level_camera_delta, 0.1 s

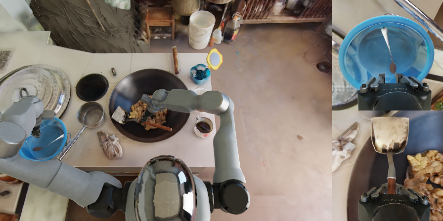R -189 1187 473, -48 87 -10, 31 27 91, 19. L -722 1016 330, -40 91 -12, 28 0 -96, 25. Camera 1210, -2 91 42, 100 2 0

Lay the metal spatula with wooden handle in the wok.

R496527506500501501481 L500500500500500500499
